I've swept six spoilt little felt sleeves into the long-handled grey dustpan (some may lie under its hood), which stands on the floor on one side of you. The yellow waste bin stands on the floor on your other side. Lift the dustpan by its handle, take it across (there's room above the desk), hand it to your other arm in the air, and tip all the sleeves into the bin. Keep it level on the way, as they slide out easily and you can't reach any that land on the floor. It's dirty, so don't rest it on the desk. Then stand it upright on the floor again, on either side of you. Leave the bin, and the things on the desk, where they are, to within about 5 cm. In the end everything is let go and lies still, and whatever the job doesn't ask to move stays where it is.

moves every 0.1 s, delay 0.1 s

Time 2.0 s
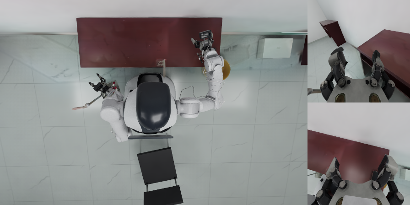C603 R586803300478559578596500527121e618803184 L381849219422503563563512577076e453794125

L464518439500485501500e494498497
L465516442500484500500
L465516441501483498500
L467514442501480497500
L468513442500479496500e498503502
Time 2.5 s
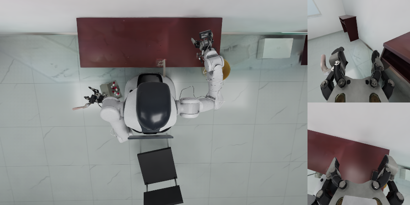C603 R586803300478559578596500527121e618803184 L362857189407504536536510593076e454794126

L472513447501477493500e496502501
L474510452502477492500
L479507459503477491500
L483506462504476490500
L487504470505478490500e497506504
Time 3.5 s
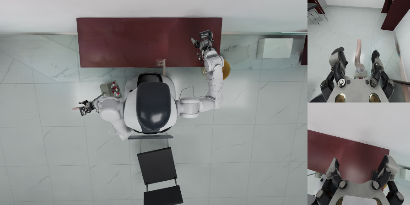C603 R586803300478559578596500527121e618803184 L347864157408531475474500596076e454799129

hold
hold
L501504500
L503508500500501500500
L507520498499502500500
L510530498
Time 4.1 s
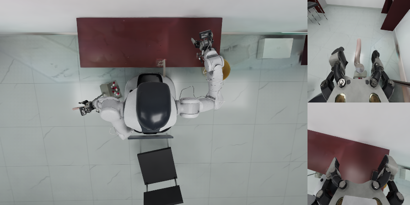C603 R586803300478559578596500527121e618803184 L348869157407530477476500597076e453801131

L511541497500502499500
L508545498
L504539497
L499530499e485512509
L497519499499501500474e485507504
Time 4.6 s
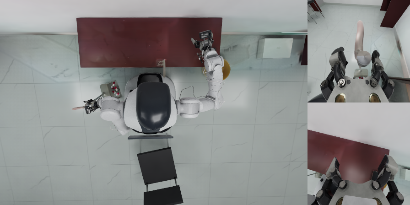C603 R586803300478559578596500527121e618803184 L351885156407531478476499597076e452806136

L498514501499502500474
L500508500500501500460
L500503500500500500473
L499500500500500500484
hold
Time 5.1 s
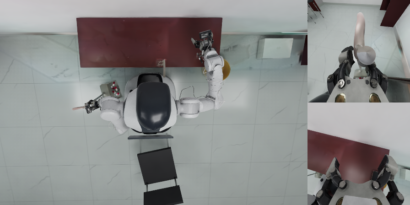C603 R586803300478559578596500527121e618803184 L350889156407531479478500598027e449808138

hold
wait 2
L500500499500500500491
L500500499500500500491
L500500500500500500494
hold
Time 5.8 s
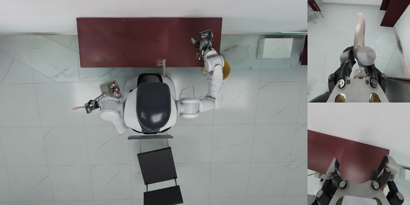C603 R586803300478559578596500527121e618803184 L350889156407531479478500598020e449808138

hold
hold
L500500500500500500480
L500500500500500500480
L500500500500500500481
hold
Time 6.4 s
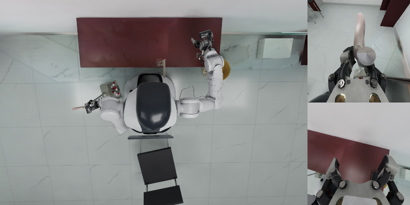C603 R586803300478559578596500527121e618803184 L350889156407531479478500598020e449807137

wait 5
L500495500
L500489500
L496475502
L492465505500501501490
L479454512500504501490
Re505493498 L469449518500506501490
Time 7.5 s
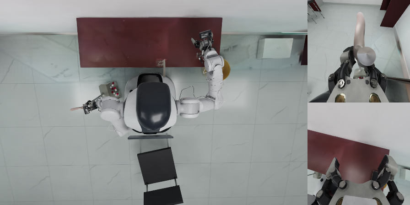C603 R586803300478559578596500527121e618803184 L347878158408533480479500598020e447803132

Re506493498 L455448526500508502490
L448451531500508503490
L443456535500508503490
L442459536500509502490
L442461538500509502490
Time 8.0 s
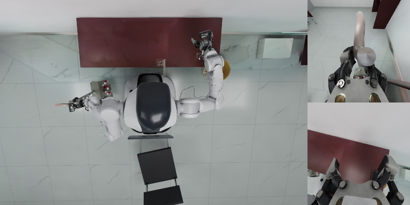C603 R586803300478559578596500527121e619801184 L323858173406533493492500600020e430797128

L443461538500508503490e457499511
L445462539500507502490e460500515
L446461540501506502490
L448456542501506503490
L450454542500506502490
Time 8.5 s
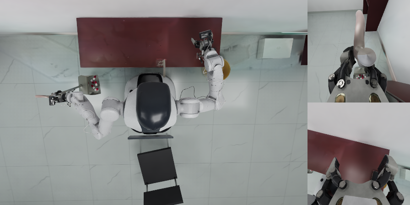C603 R586803300478559578596500527121e619801184 L297841193405532504505500600020e408794134

L455451542500505502490
Re503495499 L458447542500504502490e463489525
Re504495499 L462443542501503502490e466488526
L465441541502503502490
L469438542501503503490
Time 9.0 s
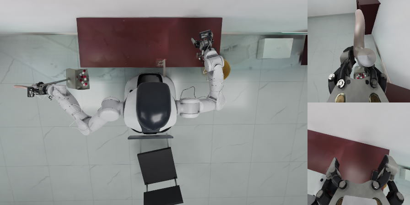C603 R586803300478559578596500527121e620800183 L278817213406533511512500599020e389786146

L472437540500502502490
L476435539
L479433538501501502490e476478532
L483432538501502503490e480479533
L485431537502501502490
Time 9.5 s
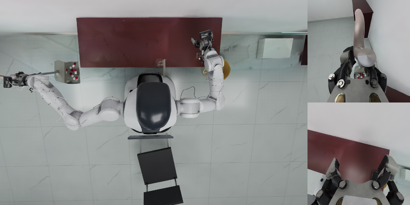C603 R586803300478559578596500527121e620800183 L268788232406532513514501599020e375772161

L489429537
L491428536500502502490
L494429533500502502490
L497429532
L502428531501502502490
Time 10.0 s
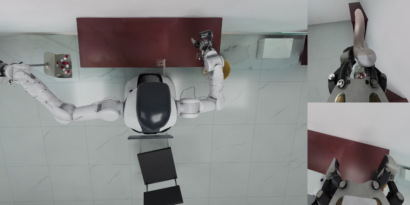C603 R586803300478559578596500527121e620800183 L265752251407532516517501599020e369755180

L505427530501504502490
L510427527502504501490
L514427526502504501490
L520428526502506502490
L524429524501507502490e511459518
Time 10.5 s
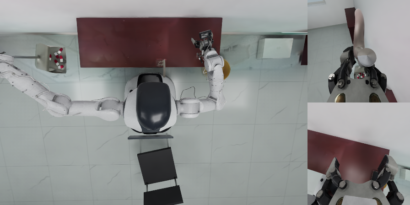C603 R586803300478559578596500527121e620800183 L272719265409532524526501597020e371738193

L531433522501509501490e512460511
L536431518501509502490
L543440519502512501490
L549445521502514501490
L555451521502515501490
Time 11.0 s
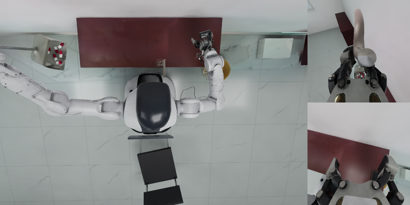C603 R586803300478559578596500527121e620800183 L293692275416533542545500589020e376724197

L560455522501516502490
R498496498 L563463522501517502490
R495492497501499500500 L564467522502518502490
R489482493502496500500 L566474522502518502490e504489489
R485474490503495501500 L568477522501518502490e505488489
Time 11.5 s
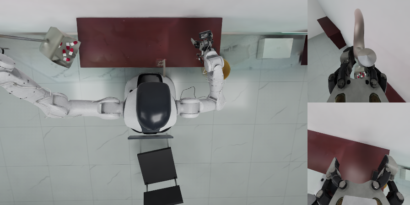C603 R584800298476558578596501529121e621799184 L322679285431532565568499573020e378719196

R479463487505493501500 L566482519501518502490
R475457485505492501500e509486506 L566486520501519502490
R474453485505492500460e512480509 L567490520501519501490
R474453485505492500460 L568492520501518501490
R473453484506492501460 L569495520501519501490e504493496
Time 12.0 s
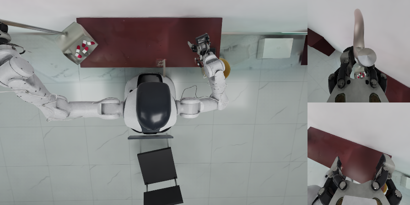C603 R570778290463552577590501543084e625791187 L359675296459532585590499544020e380716194

R473453484506492501471 L569496520501519501490e504492495
R473453485505492501483e515465510 L565497516502518502490
R473453485505492501493e517457507 L567498516502518502490
R474455486505493500500 L568500514501519501490
R472455486505493500500 L569501513501519500490
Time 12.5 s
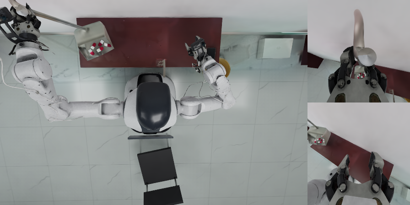C603 R555756283450544575583500555061e630770188 L394676304489532594599499512020e382713195

R473455487505493501500 L569502512501519500490e506492502
R475455488505493501500e504401458 L570502510501519501490e508490502
R475456490505494500500 L568502506501518502490
R478459492504496499500 L568503505501518501490
R472459491503494501500 L570504503501518500490
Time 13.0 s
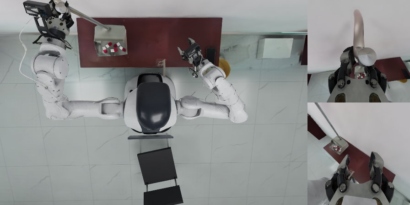C603 R540733277439536570575499566061e630737180 L430679307521532592598499478020e385710198

R470458492503493502500 L571504501502518500490
R469458493504493501500 L571504497502519500490e511488505
R468458494504494501500 L571504494501519500490e513486503
R466458497503494502500 L567503490501517501490
R465459499503494502500 L568503487501516501490
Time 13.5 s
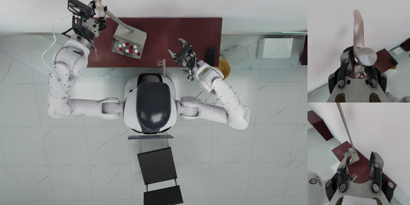C603 R523711274430530565567498574061e620717180 L465682303549531581585500448020e390705202

R465462503503494502500 L567503483501516500490
R463463505502495502500e475471517 L565502480501516499490
R467471510501497501500 L552501481501513499490e515486498
R471478512501498500500 L542500482501510500490e515485494
R481488510 L524498488502505501490
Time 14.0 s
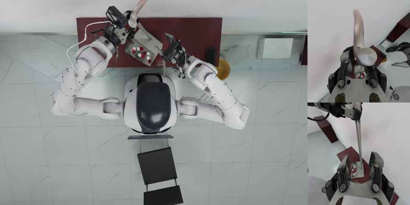C603 R507697278425527561563497578061e610705185 L492685294567532568571500430020e396701205

R488493508 L516497492501504500490
R495497504 L507496496
R498498501 L503495499e502497496
L499495500e502497495
L499495500
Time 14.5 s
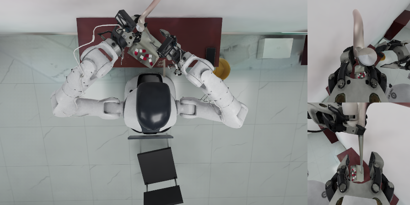C603 R505695279425527561562497578061e606702188 L495685292568532565569499428019e398699204

L499495500
L500495500
L500496500
L500497499
L500498499
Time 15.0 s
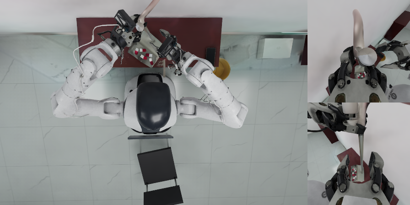C603 R505695279425527561562497578061e606701188 L495684292568531566569500428019e398698203

hold
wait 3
R497501503500499500500
R495502506500498500500
R489503513500497499500
R483503519500496499500
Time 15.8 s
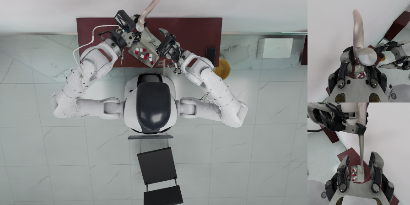C603 R503696281423527558560497580061e604700191 L495684292569531566569500428019e398698203

R477505524500496499500
R474506526500497499500
R477505521
R481503515
R487501510500499500480
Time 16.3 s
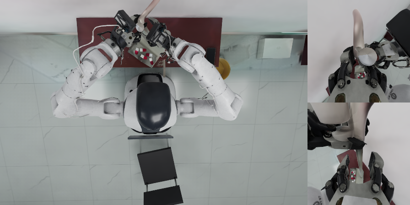C603 R492698292421528555556496583058e595697200 L495684292569531566569500428019e398698203

R490501507500499500480
R496500504500500500468
R498500501501500500478
R500499500500500500487
hold
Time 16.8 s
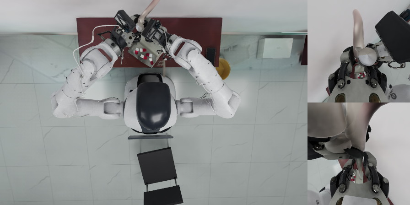C603 R490698293421528554556496583022e593696203 L495684292569531566569500428019e398698203

hold
hold
hold
R500500500500500500478
R500500500500500500478
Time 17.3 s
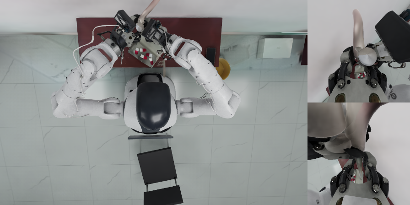C603 R490698293421528554555496583021e593696203 L495684292569531566569500428019e398698203

R500500501500500500480
R500500501500500500480
R500500500500500500480
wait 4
L500500500500500500526
L500500500500500500526
L500501500500500500521
L501504500500500501505
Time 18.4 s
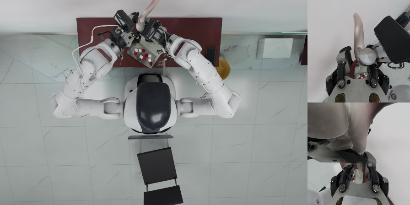C603 R490698293421529554555496583021e592696203 L495683292569530566569500428044e398698203

L501504500
L500502500
hold
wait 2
L496500496
L491499492
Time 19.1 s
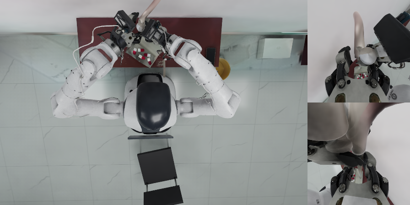C603 R490698293421529554555496583021e593696203 L494684292568531566569500428044e397699202

L479497482
L469497474500499500500
R505498502501502501490 L460500472500497499500
R509497504501504501490 L455503473501496499500
R520495507500507500490 L451509479500495500500
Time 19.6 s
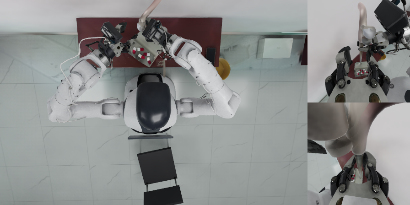C603 R492697295423527558559496581021e594696200 L475685280565531569573500431044e386709194

R528493508499510499490 L451512484500494500500
R542489510499514500490 L451516491500492499500
R551487510500517500490 L450518494501492499500
R560487509500519500490 L451521497500492499500
R564488506500519500490 L451521498500491499500
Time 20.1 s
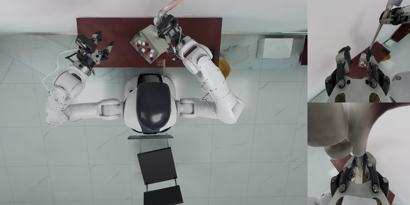C603 R513692299440528575577496563021e599697193 L452693278556531577581500441044e375724187

R567489502500519501490e521511478 L452522500500491500500
R567490499500518500490e521512479 L453522502500491499500
R566492496500517500490 L456522504500492499500
R567492494500518501490 L460521504500492499500
R568493491500517501490 L472515502500495499500
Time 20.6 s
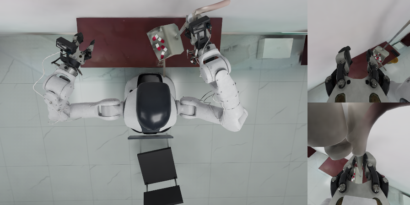C603 R551687298470528591595498531021e607703180 L427704280542531586590500456044e369742185

R568494489500516501490 L483510501500497499500
R569496488500517501490 L493504501
R568497486500517501490
R567498483500516500490e515518484
R568498482500515501490e515519486
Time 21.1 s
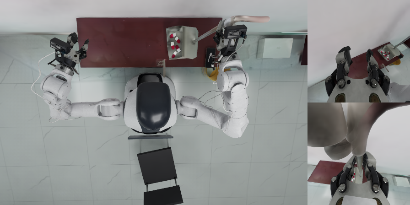C603 R583685292496528596600498504021e612709171 L424706280540530586591500458044e369747185

R566499481500515501490
R567499480500516501490
R567499478500516501490
R567500476500515502490
R567501475501515501490e509518489
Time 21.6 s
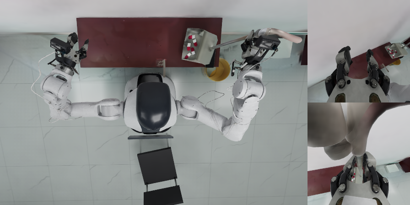C603 R620685280524528593597500475021e617717162 L424706280540530586591500458044e369747185

R567502474501516501490e509518490
R564504473501516502490
R564504472500516502490
R564505471500516501490
R564506469500516501490
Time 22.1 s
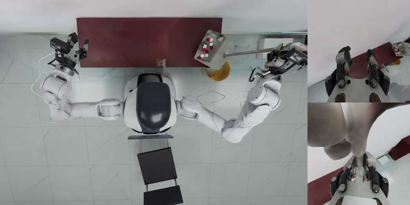C603 R650687267546528584587503451021e619723158 L424706280540530586591500458044e369747185

R562507468501516500490
R562508467500517500490e503511493
R560510466500518501490
R558513466501518502490
R557517466501517501490
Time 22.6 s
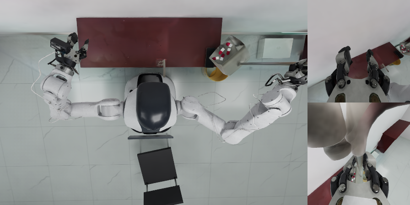C603 R684692248571528564566505425021e620728153 L424706280540530586591500458044e369747185

R557519464500518500490
R554526463500518500490
R550531464500517500490
R545538465500514500490
R541546467499511500490
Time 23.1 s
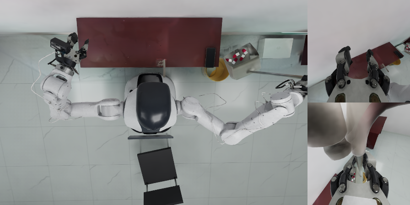C603 R708705231586527543543506410021e620734149 L424706280540530586591500458044e369747185

R535553469499508500490
R530557470499505500490e500535483
R524560470e496538480
R521561471
R518564473500498501490
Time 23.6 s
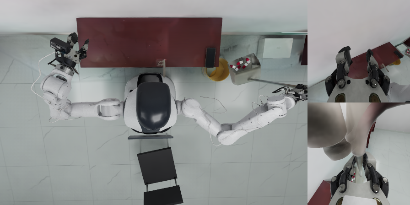C603 R724736214589527536536504407021e618751140 L424706280540530586591500458044e369747185

R516566475500496501490
R513568477500495501490
R511568478499494500490
R509570479499494501490
R509570479499494501490
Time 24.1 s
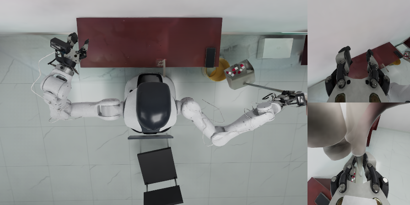C603 R730769203585527545546504411021e612765133 L424706280540530586591500458044e369747185

R506571483499494501490
R504572485499494500490
R501570490499494500490
R499568493499494500490
R496556499499495500490
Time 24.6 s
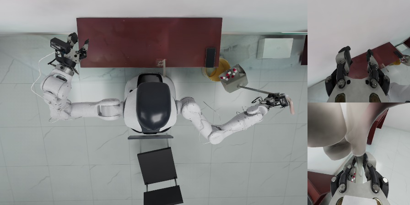C603 R732802197580527553555501416021e609774132 L424706280540530586591500458044e369747185

R495546501
R495528505499498500490
R496517507
R498506506
R498501505
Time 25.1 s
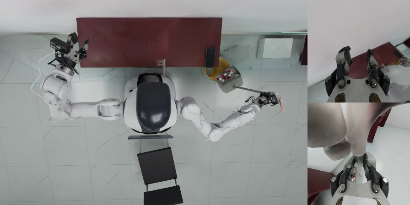C603 R731814198580528554556500417021e609778133 L424706280540530586591500458044e369747185

R498499504
R498498504
R498498504
R498498504
R499499503
hold
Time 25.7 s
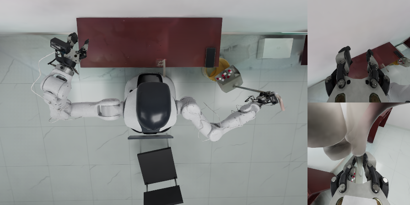C603 R730814198579528554556501417021e609779133 L424706280540530586591500458044e369747185

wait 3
R497499504499500499490
R494499507
R487498515497499498490
R481499521495498497490
R473498533493497495490
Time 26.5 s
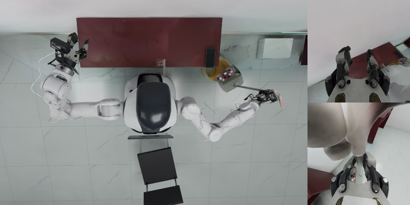C603 R726812205580528554557495418021e609778133 L424706280540530586591500458044e369747185

R469497540492497495490
R466497545492496494490
R465498546491495494490
R463500546491494494490
R463501545491494494490
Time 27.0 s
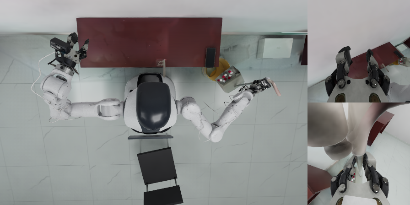C603 R711810226579527555560477424021e611775134 L424706280540530586591500458044e369747185

R462503543492494493490
R460504543492494493490
R458507541492493493490
R457508540492492493490
R456511535492492493490
